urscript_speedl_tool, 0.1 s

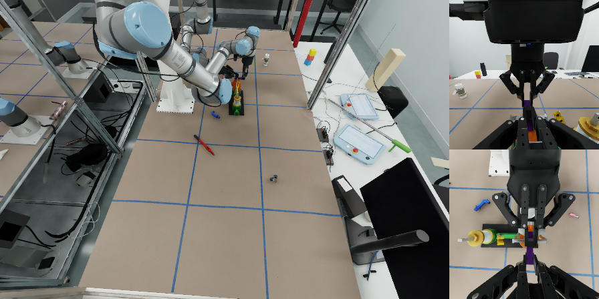R 147 843 1205, -10 99 0, 3 0 100, 20. L 97 829 1206, 93 35 -2, -3 1 -100, 15. Camera 1009, 1 83 56, 100 -1 0

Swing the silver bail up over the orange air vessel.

speedl(in_tool([0.005, -0.003, 0.001, 0.00, 0.00, 0.00]), a=5) # right
rq_move(255) # right
speedl(in_tool([0.010, 0.001, -0.002, 0.00, 0.00, 0.00]), a=5) # left
rq_move(168) # left
